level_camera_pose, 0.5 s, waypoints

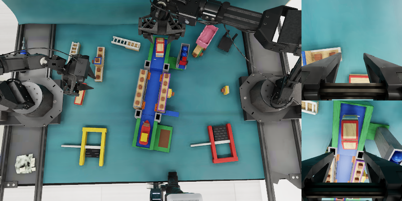R 35 635 359, -1 100 0, 100 1 -4, 50. L -236 727 226, 49 87 -6, -15 1 -99, 37. Camera 800, 0 98 21, 100 0 0
R509659340499600500600501496050 L441682307549587494485501401037

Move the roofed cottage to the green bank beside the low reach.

R509660339500600500600500496049 L441682306549587493485501401037
